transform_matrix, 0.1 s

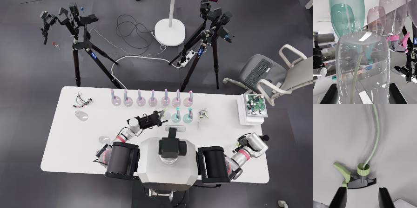R 148 -610 88, 7 -11 -99, 82 57 0, 42. L 309 6 194, 41 -89 -20, 91 39 14, 65. Camera -6 52 1386, 32 2 -95, 5 -100 0
right matrix: -0.561 0.825 0.072 0.148 0.818 0.566 -0.107 -0.610 -0.129 -0.001 -0.992 0.088; gripper: 0.042
left matrix: 0.044 0.909 0.414 0.309 0.240 0.393 -0.888 0.006 -0.970 0.139 -0.201 0.194; gripper: 0.065

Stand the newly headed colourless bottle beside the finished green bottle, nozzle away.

right matrix: -0.561 0.825 0.073 0.148 0.818 0.565 -0.108 -0.610 -0.131 -0.001 -0.991 0.088
left matrix: -0.028 0.831 0.556 0.331 0.230 0.547 -0.805 -0.002 -0.973 0.105 -0.206 0.184; gripper: 0.024
